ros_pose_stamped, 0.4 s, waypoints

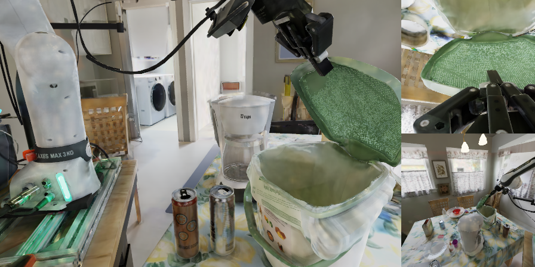R 523 -250 412, 63 -1 -78, 1 100 -1, 0. Camera 260 -623 423, 14 95 -27, 99 -16 -4
pose: {position: {x: 0.5234, y: -0.2498, z: 0.4122}, orientation: {x: 0.003, y: 0.942, z: -0.004, w: 0.335}}
gripper: {position: 0.0004}

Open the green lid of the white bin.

pose: {position: {x: 0.5665, y: -0.2522, z: 0.4272}, orientation: {x: 0.012, y: 0.949, z: -0.004, w: 0.315}}
gripper: {position: 0.0000}
